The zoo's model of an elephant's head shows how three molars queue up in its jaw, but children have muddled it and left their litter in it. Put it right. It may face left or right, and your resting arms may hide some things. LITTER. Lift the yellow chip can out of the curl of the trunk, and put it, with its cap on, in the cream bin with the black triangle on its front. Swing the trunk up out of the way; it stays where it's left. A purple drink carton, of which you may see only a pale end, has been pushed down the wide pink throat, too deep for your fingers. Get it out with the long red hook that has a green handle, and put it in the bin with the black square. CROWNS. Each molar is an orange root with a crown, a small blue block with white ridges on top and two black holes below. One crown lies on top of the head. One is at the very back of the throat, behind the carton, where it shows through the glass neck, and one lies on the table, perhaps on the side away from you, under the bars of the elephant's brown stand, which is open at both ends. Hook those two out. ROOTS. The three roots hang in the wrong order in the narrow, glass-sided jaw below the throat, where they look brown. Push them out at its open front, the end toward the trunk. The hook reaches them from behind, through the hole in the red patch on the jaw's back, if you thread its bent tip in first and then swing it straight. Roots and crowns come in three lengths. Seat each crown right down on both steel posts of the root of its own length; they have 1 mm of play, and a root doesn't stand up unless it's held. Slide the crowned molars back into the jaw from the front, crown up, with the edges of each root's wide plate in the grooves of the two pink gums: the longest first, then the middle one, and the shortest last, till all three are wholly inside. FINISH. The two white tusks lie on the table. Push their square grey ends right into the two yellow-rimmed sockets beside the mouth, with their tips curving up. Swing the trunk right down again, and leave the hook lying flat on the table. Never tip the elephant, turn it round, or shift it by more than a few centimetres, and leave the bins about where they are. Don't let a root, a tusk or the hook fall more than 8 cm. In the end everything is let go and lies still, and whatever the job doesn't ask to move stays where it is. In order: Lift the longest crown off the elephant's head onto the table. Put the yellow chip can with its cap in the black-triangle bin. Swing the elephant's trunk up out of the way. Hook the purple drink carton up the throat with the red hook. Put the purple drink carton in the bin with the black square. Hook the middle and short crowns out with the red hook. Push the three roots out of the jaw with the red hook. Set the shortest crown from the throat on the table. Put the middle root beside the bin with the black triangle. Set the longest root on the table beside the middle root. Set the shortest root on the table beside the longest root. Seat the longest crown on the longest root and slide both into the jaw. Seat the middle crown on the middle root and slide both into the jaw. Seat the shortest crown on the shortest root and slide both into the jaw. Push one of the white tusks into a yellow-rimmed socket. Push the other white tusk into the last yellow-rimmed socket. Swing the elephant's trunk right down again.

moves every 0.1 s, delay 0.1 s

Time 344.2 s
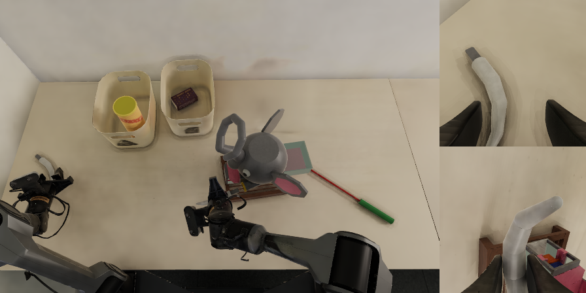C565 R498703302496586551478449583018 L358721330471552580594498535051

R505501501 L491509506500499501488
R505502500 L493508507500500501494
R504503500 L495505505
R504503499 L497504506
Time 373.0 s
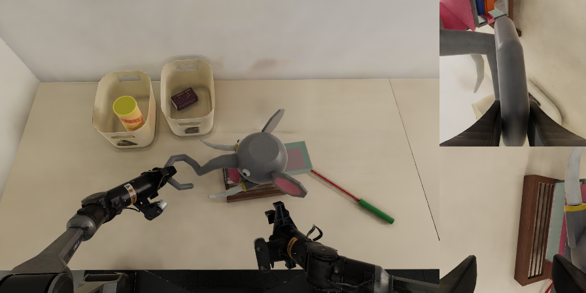C565 R532691281474584548480447583060 L465697319562551560439579494019

L513544495487507503500
L514540496487506502500
L511527496490504501500
L511522496492504500500
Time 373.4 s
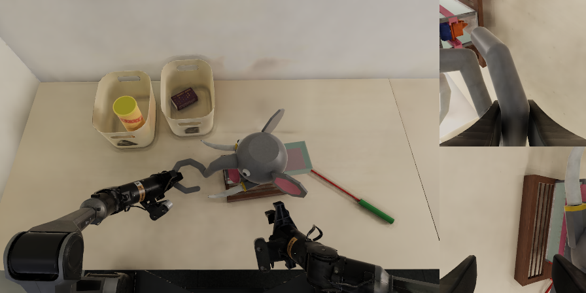C565 R532691281474584548480447583060 L467710319563560549436576488018

L511520496493503500500
L511519496493503499500
L510516497493503499500
L509514497494503499500
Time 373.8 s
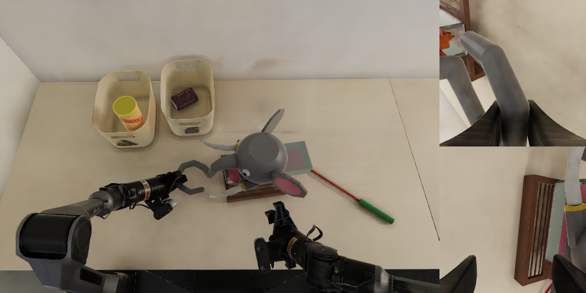C565 R532691281474584548480447583060 L470716319564563543435575486019

L508512497495502499500
L508511496495502499500
L507510496495502500500
L507510497495502500500
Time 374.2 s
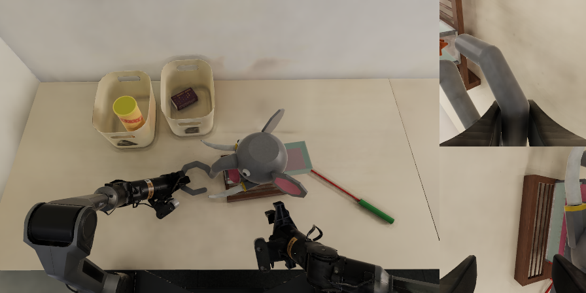C565 R532691281474584548480447583060 L472719319565565539435575484019

L506509497496501499500
L506508497496501499500
L506508496496501500500
L506508496496501500500
L506508497496501500500
L506508497496501500500
L506508497496501499500
L506508497496501500500
L506508497496501500500
L506508497496501499524
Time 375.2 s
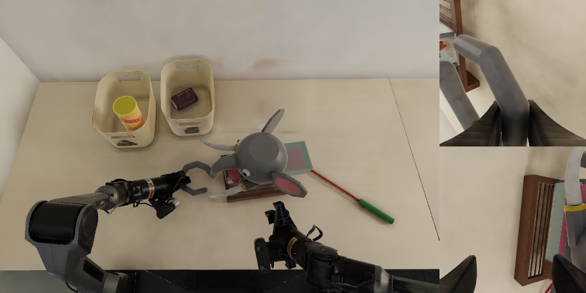C565 R532691281474584548480447583060 L472719319565565539435574484019

L506508496496501500524
L503505496497501500513
L501500498
hold
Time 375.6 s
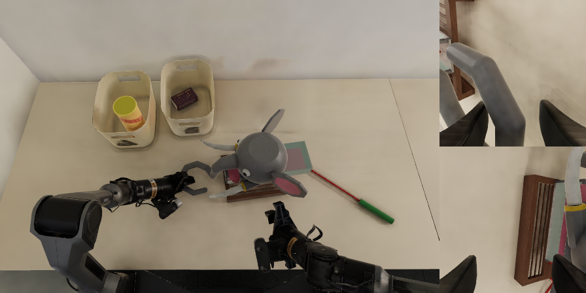C565 R532691281474584548480447583060 L473722318566566536435574481041

hold
L491490495503497500500
L482480490505494500500
L475472486506492500500
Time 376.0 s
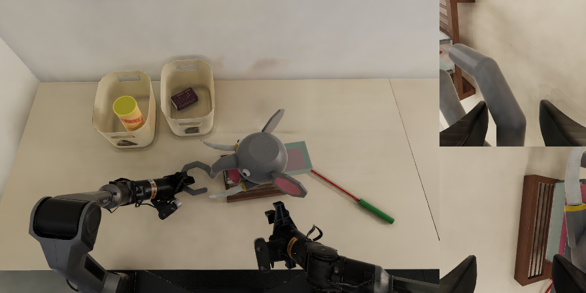C565 R532691281474584548480447583060 L473720317565566537435574481041

L473468486506492500500
L475464485503495500500
L477461483
L486473486
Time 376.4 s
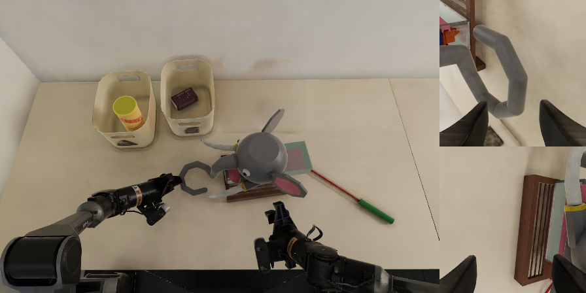C565 R532691281474584548480447583060 L464709314562564546437575481041

L495487490
L500494496
L501495499
L501495499
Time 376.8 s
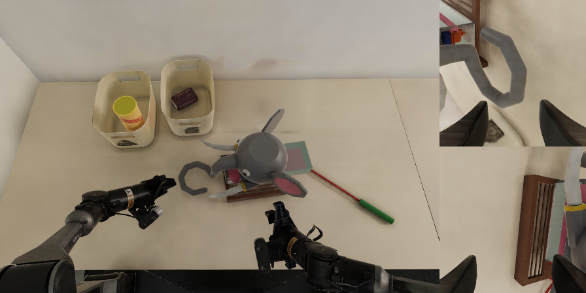C565 R532691281474584548480447583060 L461705311561565545436574480041

L501496499
L501497499
hold
hold
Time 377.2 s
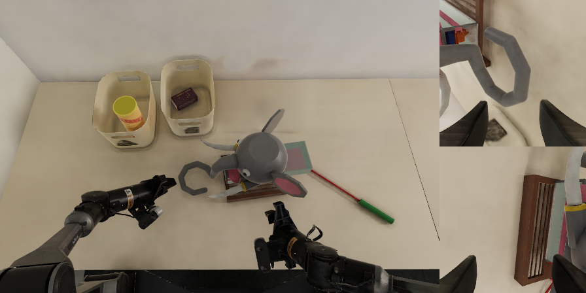C565 R532691281474584548480447583060 L462704311562564546437575481041

hold
hold
hold
hold
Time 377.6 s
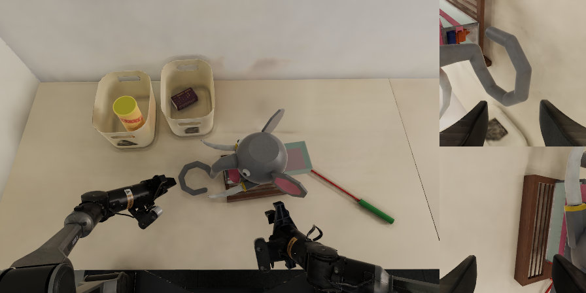C565 R532691281474584548480447583060 L462704311562564546437575481041

hold
hold
hold
hold
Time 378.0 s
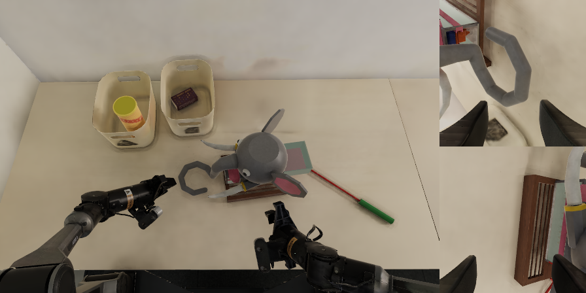C565 R532691281474584548480447583060 L462704311562564546437575481041

hold
hold
hold
hold
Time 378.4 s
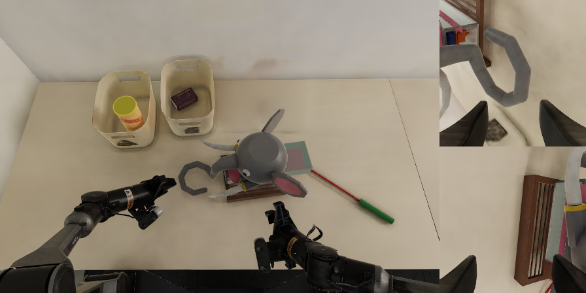C565 R532691281474584548480447583060 L462704311562564546437575481041

done
